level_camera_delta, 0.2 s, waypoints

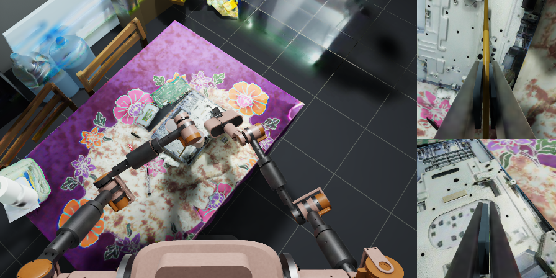R -5 1264 633, -35 64 68, 89 -1 46, 0. L -108 1214 479, -1 99 11, 91 6 -41, 5. Camera 1307, -2 93 38, 100 2 0

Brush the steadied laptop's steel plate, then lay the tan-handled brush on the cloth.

R501502499499500500500 L509495530493521498495
